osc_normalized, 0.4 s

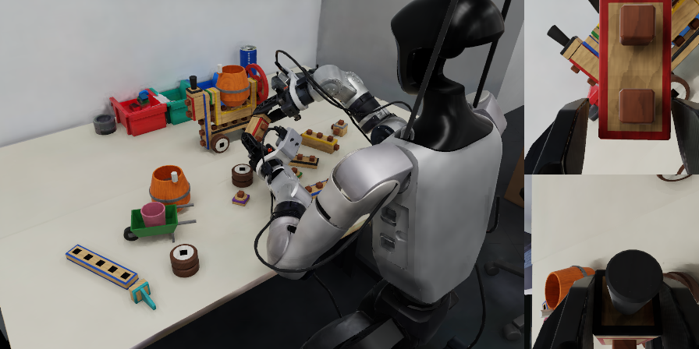R 417 36 161, 63 56 -55, -7 -66 -75, 31. L 390 83 123, 97 -22 9, -8 -65 -76, 44. Camera -325 574 625, 67 -49 -57, -59 -81 0

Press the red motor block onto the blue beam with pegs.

[-0.002, 0.004, -0.001, 0.000, 0.000, 0.003, 1.00, 0.026, -0.003, -0.004, 0.000, 0.000, 0.000, -0.10]
